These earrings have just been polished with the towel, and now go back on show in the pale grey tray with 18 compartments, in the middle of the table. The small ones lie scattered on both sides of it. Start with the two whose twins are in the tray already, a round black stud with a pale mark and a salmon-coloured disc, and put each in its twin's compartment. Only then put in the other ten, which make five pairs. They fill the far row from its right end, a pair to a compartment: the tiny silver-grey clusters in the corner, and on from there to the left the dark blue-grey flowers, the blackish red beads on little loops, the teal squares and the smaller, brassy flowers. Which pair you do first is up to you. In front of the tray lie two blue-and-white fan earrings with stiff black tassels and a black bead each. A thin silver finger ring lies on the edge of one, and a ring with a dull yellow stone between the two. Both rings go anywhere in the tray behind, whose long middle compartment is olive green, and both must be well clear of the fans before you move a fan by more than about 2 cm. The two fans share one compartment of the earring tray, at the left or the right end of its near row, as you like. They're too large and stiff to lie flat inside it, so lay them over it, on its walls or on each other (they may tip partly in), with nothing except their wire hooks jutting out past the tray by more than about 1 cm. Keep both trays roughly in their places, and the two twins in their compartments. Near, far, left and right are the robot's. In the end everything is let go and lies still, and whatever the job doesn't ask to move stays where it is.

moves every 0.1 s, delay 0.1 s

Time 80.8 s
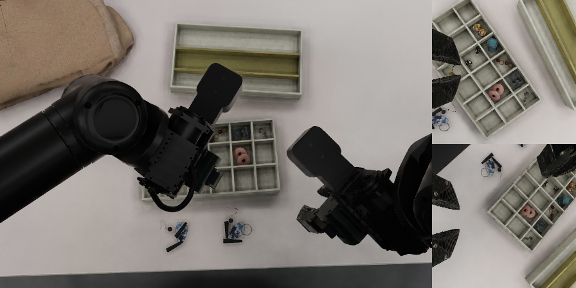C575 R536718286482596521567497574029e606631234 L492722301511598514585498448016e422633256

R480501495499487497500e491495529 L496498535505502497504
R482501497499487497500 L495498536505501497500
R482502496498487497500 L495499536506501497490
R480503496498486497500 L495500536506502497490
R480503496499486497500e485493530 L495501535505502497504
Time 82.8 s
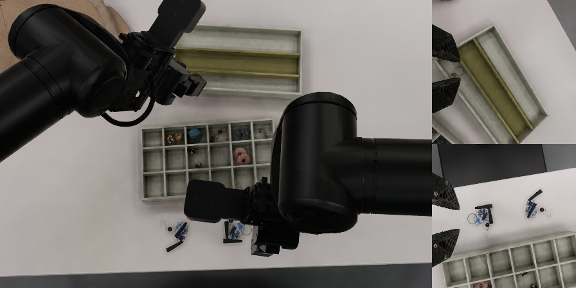C575 R515725276491600502513499599029e585621268 L487724341528589536579500439024e423625264

L500494498
Re500491507 L499493500
Re500491507 L498492501
R502500502 L499495501
L499498501
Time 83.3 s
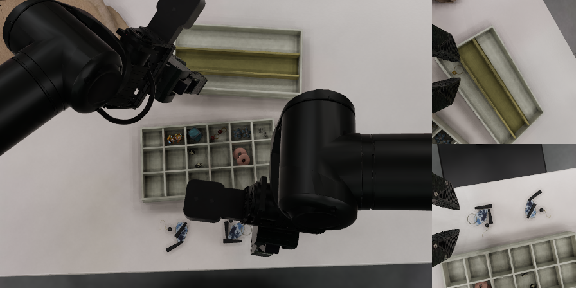C575 R515725277491600502513499599029e584619269 L488721341528589536579500439024e422624264

hold
hold
hold
hold
hold
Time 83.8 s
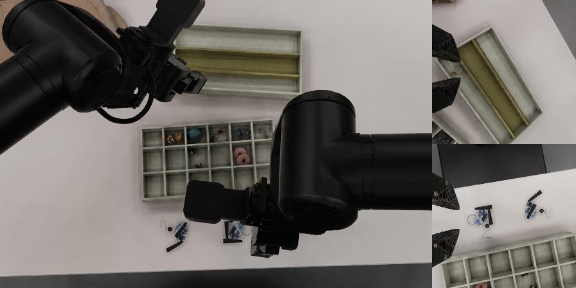C575 R515725276491600502513499599029e584619270 L488720341528589536579500439024e421624264

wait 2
R496509502500498500500 L495499493500499500500
R492518502500495501500 L489499486500498500500
R492521500499494500500 L483500476499497500500
R495520500499495499500 L480499471498496501500
R497513501 L480498470498496501500
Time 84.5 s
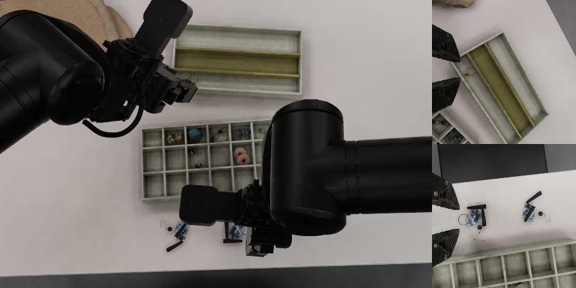C575 R513732277490599501507500600029e581620271 L482719335526589537581500442024e414625260

R499507499 L481498471499497500500
R499503499 L480498470499497500500
R499502498 L479498470498497501500
R499502498500500501481 L480497470498497501500
R499502498500500501481 L480497471499497500500
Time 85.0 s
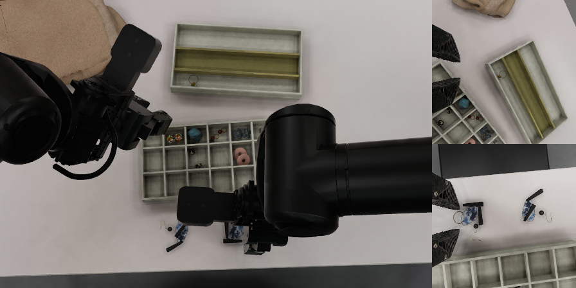C575 R512734278490600501506499600028e579620271 L472717321523590536585500447024e402625249

R501501497500500500485 L480498470499496500500
R501501500500500500493 L479499470498496501500e480500475
R501494500500500500493 L480499470498497501500
R501488500500500500493 L480499470498497500500
R499475501 L479499470498496500500
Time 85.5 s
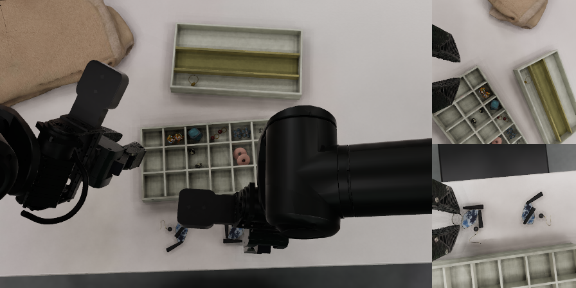C575 R512733276490600500505500600018e579620271 L462715307520591536588499453024e392623238

R499466503 L478499470498496501500
R498477504 L479501470499497501500
R499491505 L482502473499497501500
R500499502 L487502479
L490502484499498500500
